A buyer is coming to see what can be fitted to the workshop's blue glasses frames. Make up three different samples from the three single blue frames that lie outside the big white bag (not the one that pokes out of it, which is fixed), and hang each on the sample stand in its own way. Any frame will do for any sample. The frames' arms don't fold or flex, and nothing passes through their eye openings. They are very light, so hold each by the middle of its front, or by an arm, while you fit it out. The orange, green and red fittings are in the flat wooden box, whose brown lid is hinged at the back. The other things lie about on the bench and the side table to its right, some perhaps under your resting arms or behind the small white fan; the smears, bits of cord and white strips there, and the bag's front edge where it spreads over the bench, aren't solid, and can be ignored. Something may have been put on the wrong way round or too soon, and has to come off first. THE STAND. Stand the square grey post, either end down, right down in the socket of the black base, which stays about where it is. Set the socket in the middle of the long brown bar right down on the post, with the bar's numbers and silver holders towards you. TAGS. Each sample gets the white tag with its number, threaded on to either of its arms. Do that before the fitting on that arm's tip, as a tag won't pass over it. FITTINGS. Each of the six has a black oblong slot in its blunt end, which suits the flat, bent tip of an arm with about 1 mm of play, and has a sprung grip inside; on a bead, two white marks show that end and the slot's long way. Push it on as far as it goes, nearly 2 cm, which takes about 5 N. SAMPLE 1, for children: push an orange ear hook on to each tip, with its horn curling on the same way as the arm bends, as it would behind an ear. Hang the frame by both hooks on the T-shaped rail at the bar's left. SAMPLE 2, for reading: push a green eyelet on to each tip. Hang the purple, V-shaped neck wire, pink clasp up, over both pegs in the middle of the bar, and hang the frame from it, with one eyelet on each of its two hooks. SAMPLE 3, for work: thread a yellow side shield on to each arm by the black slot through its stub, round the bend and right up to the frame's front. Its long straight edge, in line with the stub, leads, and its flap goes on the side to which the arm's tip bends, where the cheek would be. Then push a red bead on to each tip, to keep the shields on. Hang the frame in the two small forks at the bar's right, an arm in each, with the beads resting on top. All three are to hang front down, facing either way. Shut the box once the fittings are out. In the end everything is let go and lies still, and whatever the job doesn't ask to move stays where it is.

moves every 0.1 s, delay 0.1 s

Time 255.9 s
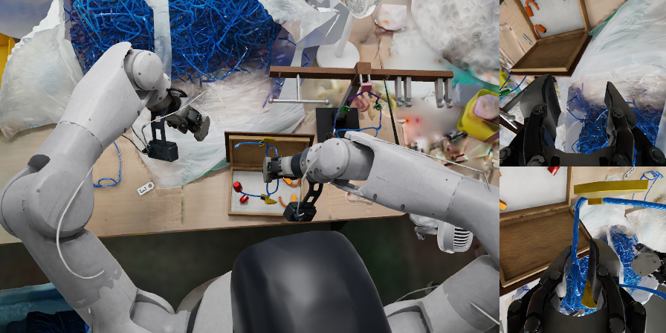C571 R509735324443580519418445486017e605656269 L467733347538592487413540530055e423652283

L472515497507508509500
L477512496505506507500
L479512495504507506500
L474517494506509507500
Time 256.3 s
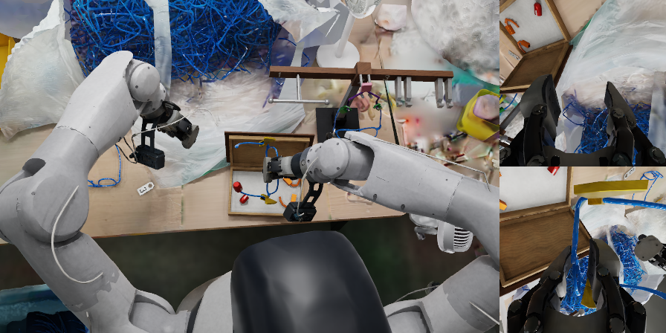C571 R509735324443580519418445486017e605656269 L458739346527596491414528542055e421651280

L476516493504507506500
L476516492503508505500
L474518492504510506500
L474518490503508506500
